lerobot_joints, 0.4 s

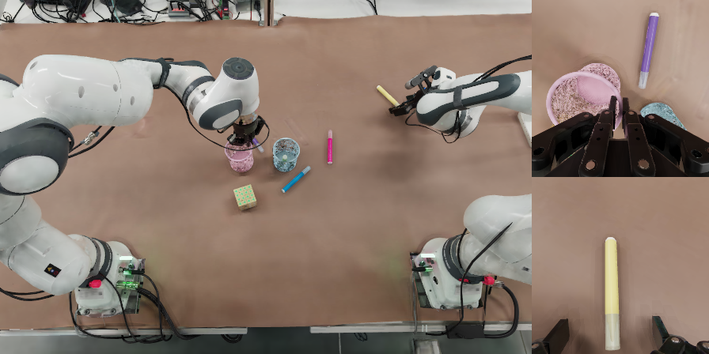R joints -44 36 41 -140 3 190 -52, 569 -476 15, 40 31 -87, 60 -80 -1, 84. L joints -32 18 -19 -120 8 137 -94, 368 83 116, -3 -2 -100, 63 -77 0, 7. Camera -95 25 1038, 35 0 -94, -1 -100 -1
{"right_j1.pos": -44.4, "right_j2.pos": 36.2, "right_j3.pos": 41.4, "right_j4.pos": -140.4, "right_j5.pos": 2.6, "right_j6.pos": 190.2, "right_j7.pos": -51.5, "right_grip.pos": 99, "left_j1.pos": -31.9, "left_j2.pos": 17.9, "left_j3.pos": -19.3, "left_j4.pos": -120.3, "left_j5.pos": 8.4, "left_j6.pos": 137.1, "left_j7.pos": -94.5, "left_grip.pos": 8}

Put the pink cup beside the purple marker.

{"right_j1.pos": -44.4, "right_j2.pos": 36.2, "right_j3.pos": 41.4, "right_j4.pos": -140.4, "right_j5.pos": 2.6, "right_j6.pos": 190.2, "right_j7.pos": -51.5, "right_grip.pos": 100, "left_j1.pos": -34.2, "left_j2.pos": 19.0, "left_j3.pos": -18.4, "left_j4.pos": -117.7, "left_j5.pos": 11.1, "left_j6.pos": 135.1, "left_j7.pos": -98.6, "left_grip.pos": 0}
